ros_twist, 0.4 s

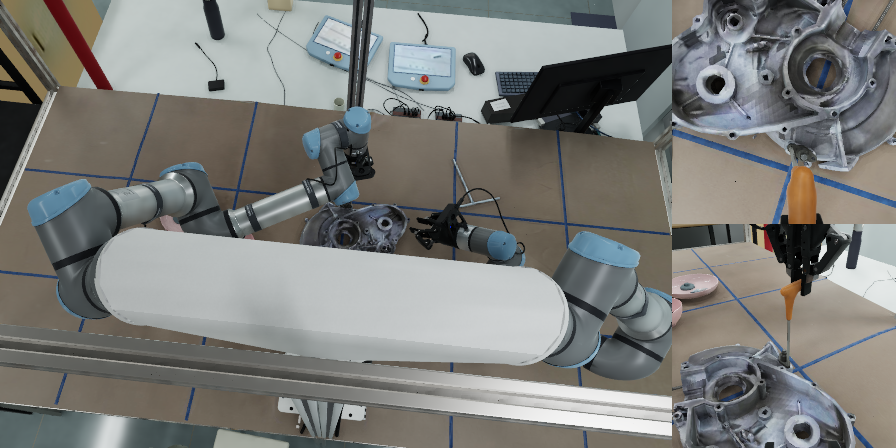R 436 -242 195, 41 69 -60, 86 -51 0, 40. L 586 -21 203, -1 2 -100, -31 95 2, 18. Camera -261 -24 1645, 42 2 -91, 10 -100 2

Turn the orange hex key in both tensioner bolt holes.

right_twist: {linear: {x: 0.000, y: 0.000, z: 0.000}, angular: {x: 0.00, y: 0.00, z: 0.00}}
right_gripper: {position: 0.040}
left_twist: {linear: {x: 0.002, y: -0.013, z: 0.000}, angular: {x: -0.01, y: 0.00, z: -0.49}}
left_gripper: {position: 0.000}
